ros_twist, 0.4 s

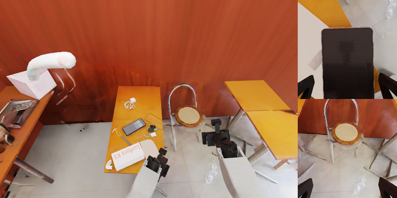R 589 -293 242, 77 -8 -63, 2 -99 16, 89. L 488 4 23, 34 -20 -92, -50 -87 0, 89. Base. Camera 156 59 976, 69 0 -72, 0 -100 0

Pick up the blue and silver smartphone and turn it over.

right_twist: {linear: {x: 0.000, y: 0.000, z: 0.000}, angular: {x: 0.00, y: 0.00, z: 0.00}}
right_gripper: {position: 0.089}
left_twist: {linear: {x: 0.001, y: -0.023, z: -0.011}, angular: {x: -0.01, y: 0.01, z: -0.03}}
left_gripper: {position: 0.067}
cmd_vel: {linear: {x: 0.000, y: 0.000}, angular: {z: 0.000}}
